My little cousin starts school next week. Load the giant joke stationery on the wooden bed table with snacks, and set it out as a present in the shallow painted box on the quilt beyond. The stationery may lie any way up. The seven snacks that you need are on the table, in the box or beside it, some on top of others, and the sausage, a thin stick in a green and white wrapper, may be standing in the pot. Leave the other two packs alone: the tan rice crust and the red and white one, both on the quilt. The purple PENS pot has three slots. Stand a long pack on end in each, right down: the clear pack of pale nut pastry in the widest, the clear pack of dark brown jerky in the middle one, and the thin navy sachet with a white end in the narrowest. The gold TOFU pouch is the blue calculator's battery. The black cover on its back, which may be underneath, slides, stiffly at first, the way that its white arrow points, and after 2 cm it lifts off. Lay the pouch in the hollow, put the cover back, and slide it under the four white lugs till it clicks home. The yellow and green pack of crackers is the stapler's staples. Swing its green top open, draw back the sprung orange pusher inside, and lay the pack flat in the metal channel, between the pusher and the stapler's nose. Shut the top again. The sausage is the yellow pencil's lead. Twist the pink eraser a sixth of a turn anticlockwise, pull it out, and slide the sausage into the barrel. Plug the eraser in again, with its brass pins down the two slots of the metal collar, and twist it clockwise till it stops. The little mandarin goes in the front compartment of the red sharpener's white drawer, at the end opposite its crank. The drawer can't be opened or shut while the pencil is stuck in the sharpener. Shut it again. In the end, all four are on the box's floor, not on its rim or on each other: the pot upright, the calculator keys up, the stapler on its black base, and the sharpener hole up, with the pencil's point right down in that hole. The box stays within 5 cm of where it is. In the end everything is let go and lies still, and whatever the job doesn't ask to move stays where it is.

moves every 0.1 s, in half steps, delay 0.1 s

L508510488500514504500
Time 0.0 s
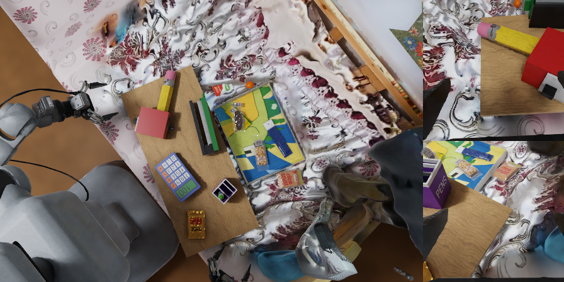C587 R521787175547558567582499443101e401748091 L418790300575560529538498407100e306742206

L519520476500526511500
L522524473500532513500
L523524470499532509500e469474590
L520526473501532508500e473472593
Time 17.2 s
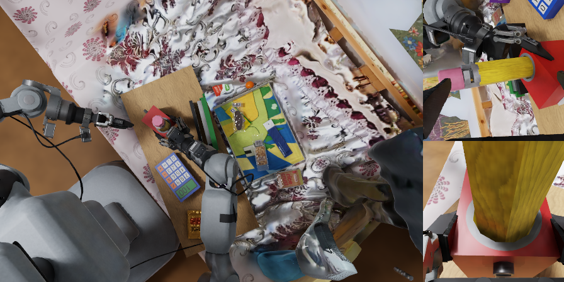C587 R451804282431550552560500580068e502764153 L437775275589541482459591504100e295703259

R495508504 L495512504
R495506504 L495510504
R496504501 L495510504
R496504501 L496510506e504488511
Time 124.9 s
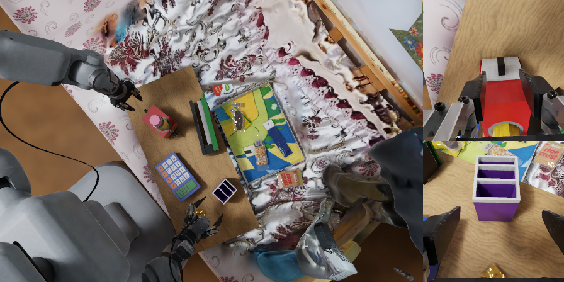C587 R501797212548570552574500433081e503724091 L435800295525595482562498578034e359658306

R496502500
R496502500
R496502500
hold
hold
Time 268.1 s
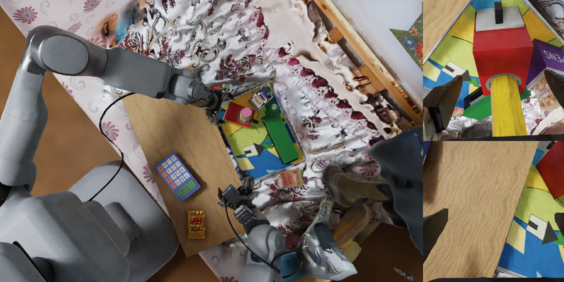C587 R512805234471579554570479568101e521710111 L515812292550586488534493594081e413684310

R436490477503502520500
R429490471504502522500
R449494478504500516500
R447498479502502518500
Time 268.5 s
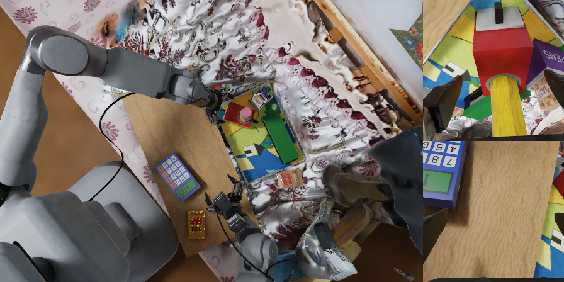C587 R501802230462573557574486566101e518710105 L515812292550586488534493594081e413684310

R434496477504504522500
R430498472505504524500
R450500480502502516500
R460508485501500508500e489512487
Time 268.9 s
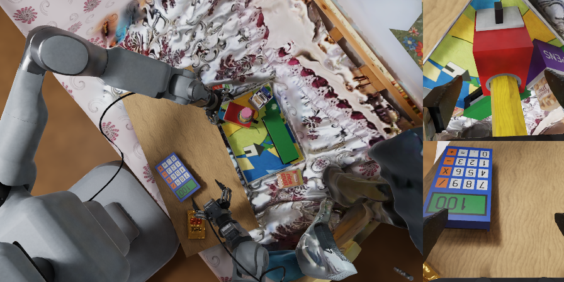C587 R489801226454565560577495564101e515710101 L515812292550586488534493594081e413684310

R462508489503500508500e489514487
R462510489501500508500
R471508491
R475506494501502504500
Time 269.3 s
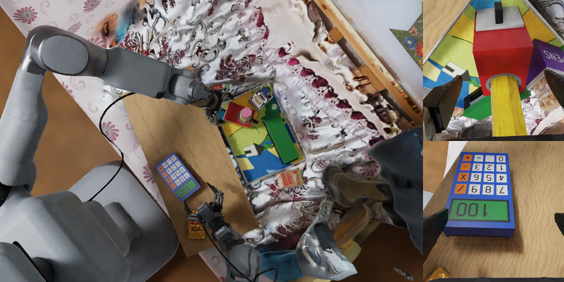C587 R483802224451562561577498564101e513712099 L515812292550586488534493594081e413684310

R478506493
R479508491
R483506494499500503500
R483506494
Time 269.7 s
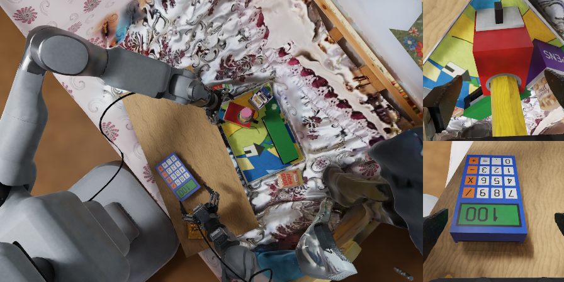C587 R479803223451561562578498563101e513712098 L515812292550586488534493594081e413684310

R485504495501500504500
R485504495
R492506495
R495504498
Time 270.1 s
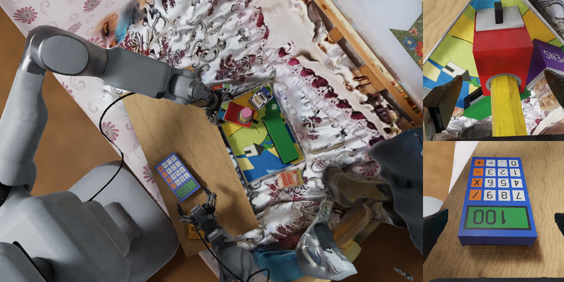C587 R477804222450560562578499563101e513712098 L515812293550586488534493594081e413684310

R497502497
R497502497
R497502499
R497502499
R497502499
R497502499
R497502499
R497502499
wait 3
R483520517
R470540534501498502500
R470536528
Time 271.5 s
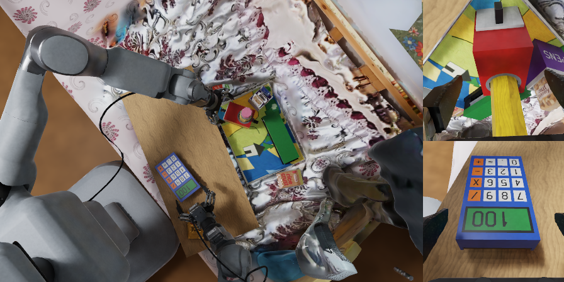C587 R475806224450560563577499563101e514714100 L515812293550586488534493594081e413684310

R481530524
R482528526
R479524523
R490514512
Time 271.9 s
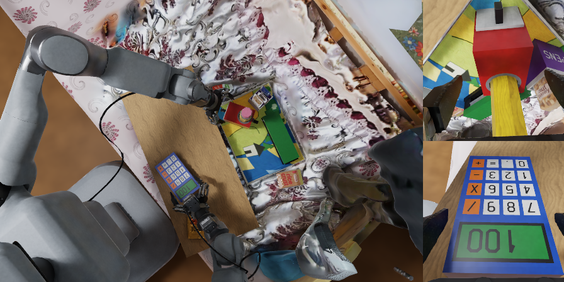C587 R469813231449559562577500564101e517720107 L515812293550586488534493594081e413684310

R493512509
R492514514
R490514512
R493512509
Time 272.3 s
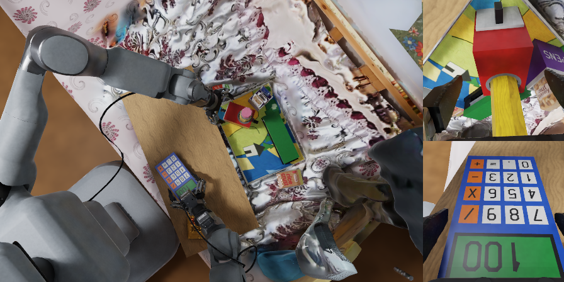C587 R468815233449559562577500564101e517723109 L515812293550586488534493594081e413684310

R494510507e497516503
R495510508e497516503
R497506510
R497506510
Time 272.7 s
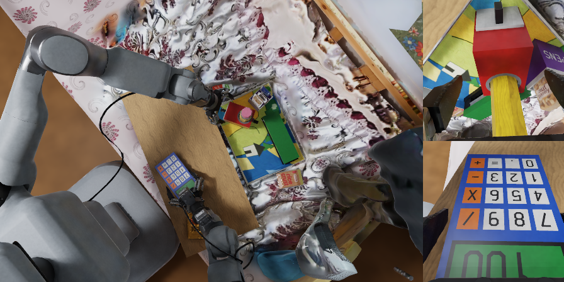C587 R466817234449559562577500564101e517725111 L515812293550586488534493594081e413684310

R498506507
R500502504
hold
hold
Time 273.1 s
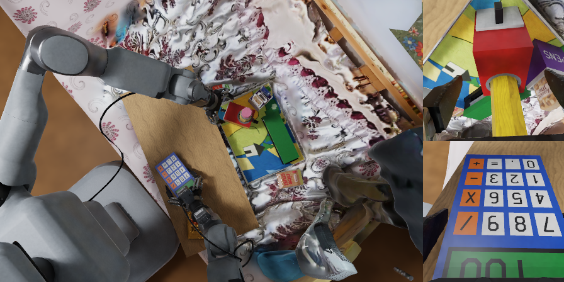C587 R465818235449559562577500564101e517726112 L515812293550586488534493594081e413684310

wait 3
R503500501500500500460
R503500501500500500460
R500500500500500500460
R500500500500500500460
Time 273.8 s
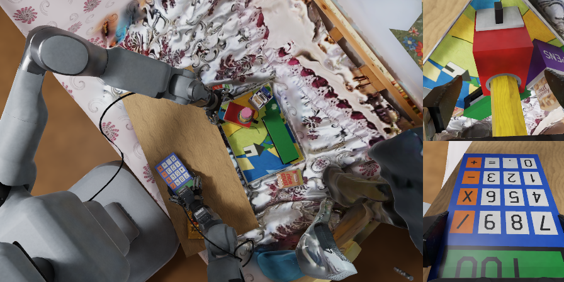C587 R466818235449560562577500564088e517726112 L515812293550586488534493594081e413684310

R500500500500500500460
R500500500500500500460
hold
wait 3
R502470499499502503490 L485488512492494495519
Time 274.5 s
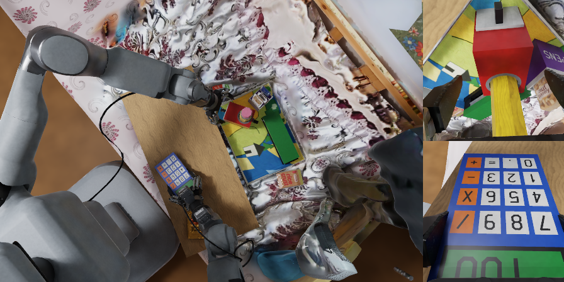C587 R466818235449560562577500564088e517726111 L515812293550586488534493594081e412684310

R505440496498506507490 L470474524483490489519
R508418499501506508490 L462470531481488488514
R503444503 L476482515488492492500
R511450500500510513490 L466472517483490489500
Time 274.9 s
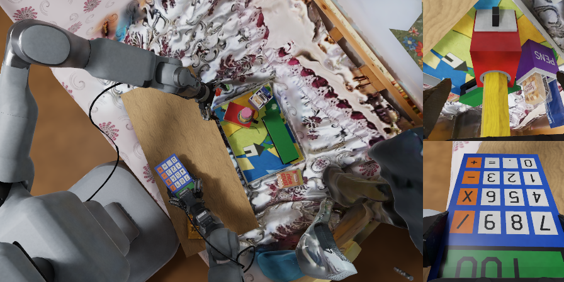C587 R467809234449559563579504561088e517722107 L510808297556581484527500596099e401684314

R520446491497520527490 L448452521475486484500
R525440493494524530490 L431440534470482483500
R518438498495522532490 L430438517468484484500
R512430504497520531490e480490469 L429432509468486484500
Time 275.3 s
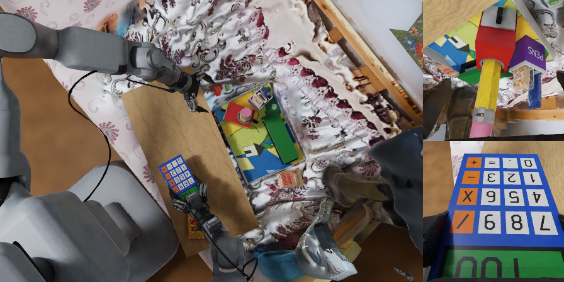C587 R470798233448551568585522549088e514717102 L499798302567571476519516597099e381684317

R514430508495520532490e481490471 L427430504468486484500
R505424513495518534490 L427428497466486483500
R502424516495518534490 L427426493464488483500
R498422524495516534490 L427428488465490485500
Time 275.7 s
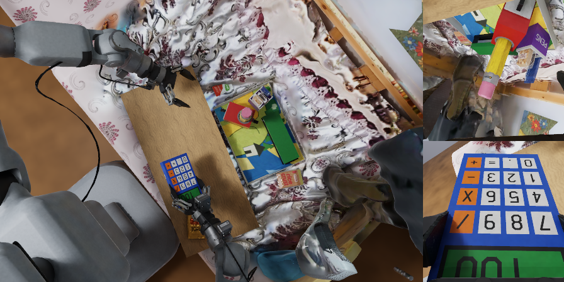C587 R472784235447542574582545534088e512715097 L483784302577555467513537592099e356686314

R496420529495516534490 L428426484467490486500
R493420532495516534490 L430428479465492487500
R489422534495514534490 L435428473465494485500
R484422538497512533490 L440434471465494485500
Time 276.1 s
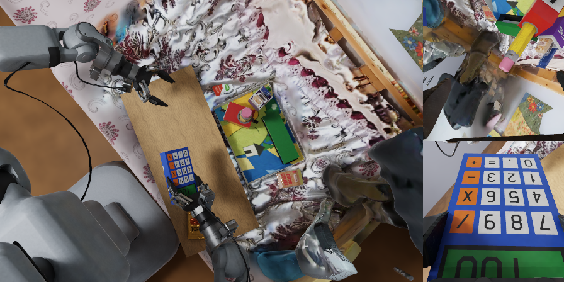C587 R472770241447532578571567521088e511714097 L468769299583538460512558581099e333692305

R479424542497512533490e503520509 L443436466463494486500
R472428546496510536490e506528515 L449442461463496486500
R469432548497510537490 L456446461463498486500
R467438549497508537490 L463456458464500490500
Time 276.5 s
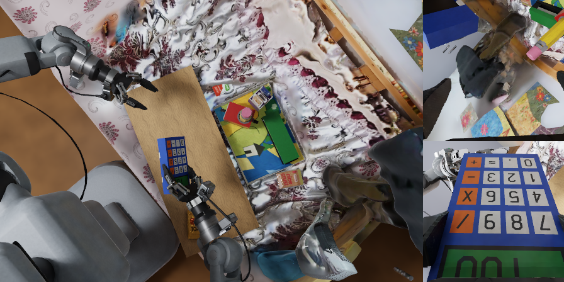C587 R468756250448522582552584511088e512718099 L457756292588518455516576563099e318700295

R466442547496506536490 L469466456465502492500
R477462530499504522490 L480480469478502493500
R489478510502502506490 L488488466476502494500
R499492503 L489482453467504491500
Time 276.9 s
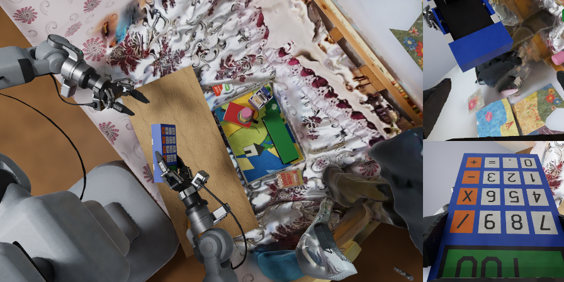C587 R463748257448514584535593506088e514722104 L451750284588503452522586545099e314703291

R498492501 L494496444465506492500
R500492500 L501506451470506494500
R500492500 L503512461478506498500
R500492500 L504514471482506498500
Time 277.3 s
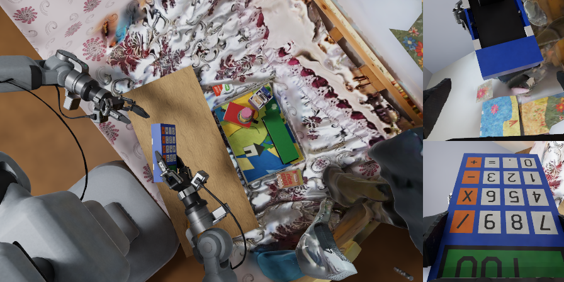C587 R463748257448514584535593506088e514722104 L451747275586484451530593523099e323698299

R500492500 L506514476484504497500
R500492500 L507516478489504500500
R501494502 L505514483492504501500
R501496502 L504510488491502499500
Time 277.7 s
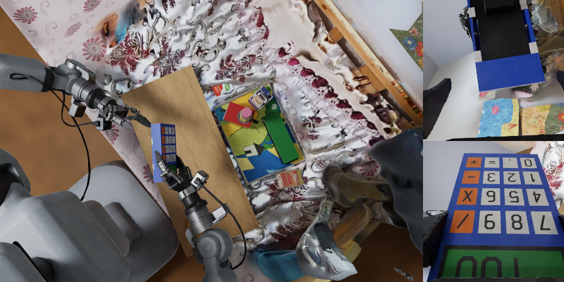C587 R463747257448514584535593506088e514722104 L452748271584479450533593515099e333694306

L505508490493502498500
L504508488494502500500
L505506492494502500500
L504506492
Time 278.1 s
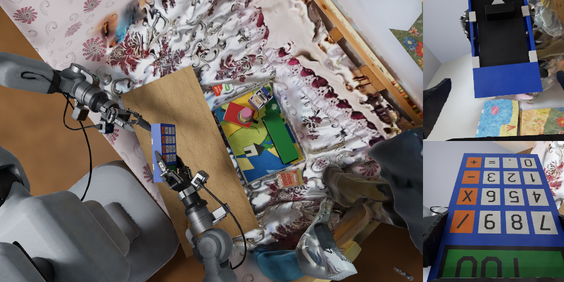C587 R463747257448514584535593506088e514722104 L453749268583475450534594509099e340694309

L503504497
Le497508499
hold
hold
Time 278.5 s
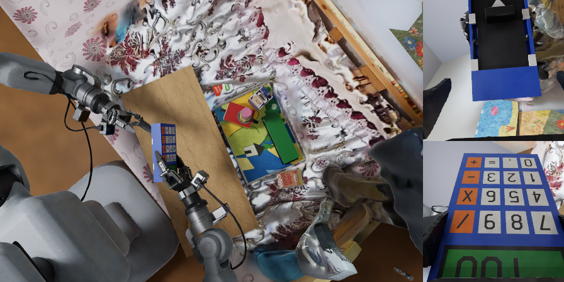C587 R463747257448513585535593507088e514722104 L454750268583474450534594508099e342695310

hold
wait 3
L526496488497500499500
L546490479
L536488476
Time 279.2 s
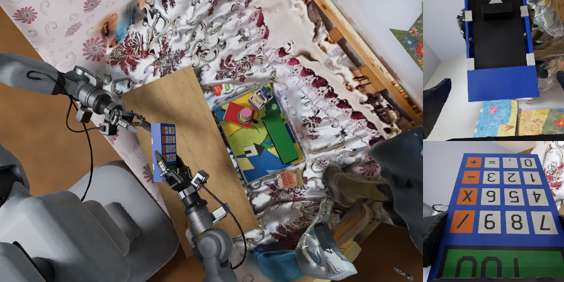C587 R463747257448513584535593507088e514722104 L457750267583474451534594508099e344695311

L528488479
L529490481
L527486481e508510504
L515492488e497512499
